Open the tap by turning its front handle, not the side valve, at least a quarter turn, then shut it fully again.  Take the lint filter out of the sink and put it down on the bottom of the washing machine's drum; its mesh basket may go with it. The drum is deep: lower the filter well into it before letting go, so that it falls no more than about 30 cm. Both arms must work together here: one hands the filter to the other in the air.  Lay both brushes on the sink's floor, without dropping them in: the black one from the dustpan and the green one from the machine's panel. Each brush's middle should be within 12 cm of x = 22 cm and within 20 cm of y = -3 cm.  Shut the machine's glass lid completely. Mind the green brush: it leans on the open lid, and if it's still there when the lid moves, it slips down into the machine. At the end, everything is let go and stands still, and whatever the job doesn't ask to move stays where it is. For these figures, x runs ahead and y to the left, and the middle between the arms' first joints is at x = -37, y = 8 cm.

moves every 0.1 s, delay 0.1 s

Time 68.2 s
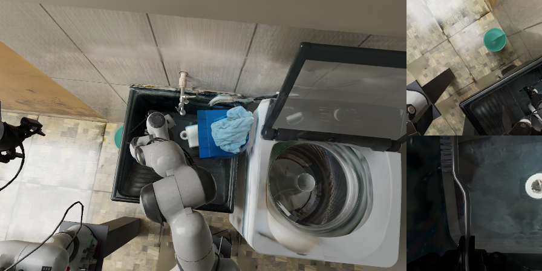C577 R437835323483599501597517482007e482685250 L363702288500600500562500579087e351647170

R496543503
R497546503
R497545503
R498544503
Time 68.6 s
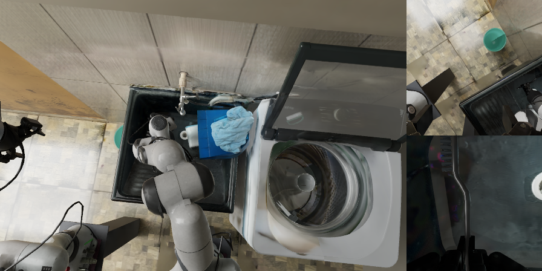C577 R437847323483599501597517480007e481695254 L363702288500600500562500579087e351647170

R498541502
R498536502
R498531502
R498526502
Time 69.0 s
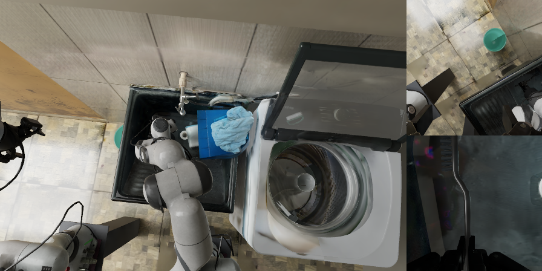C577 R437857323483598501596517480007e480703257 L363702288500600500562500579087e351647170

R498523501
R498520500
R499517500
R499516500
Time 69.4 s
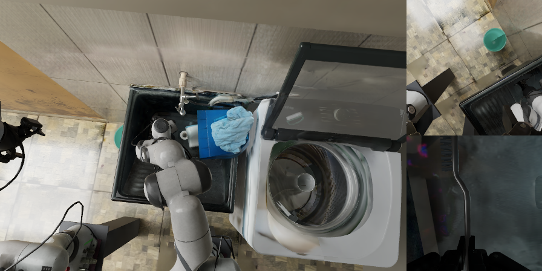C577 R437861324483598501596517480007e480707258 L363702288500600500562500579087e351647170

R499516499
R500517499
R500516498
R500514498
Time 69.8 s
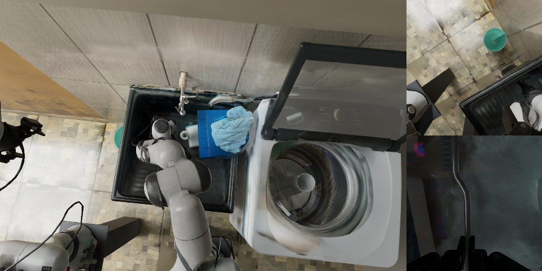C577 R437863324482598501596517480007e480709258 L363702288500600500562500579087e351647170

R500511498
R500509499
R500508499
R499507498
